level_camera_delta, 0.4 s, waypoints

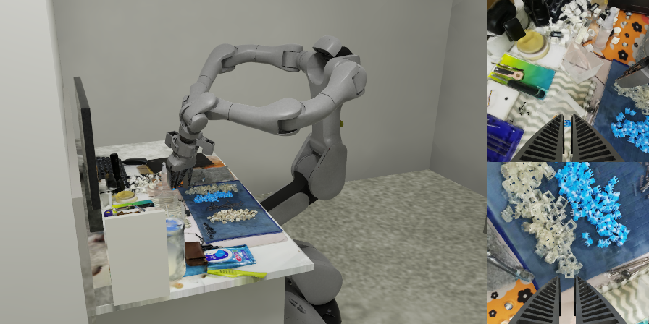R -232 772 1853, -13 99 3, -16 1 -99, 20. L -265 716 1701, -29 89 35, 76 -1 65, 10. Camera 816, 0 34 94, 100 0 0

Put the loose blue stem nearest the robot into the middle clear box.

R497496498499500501499 L486499498500501501497
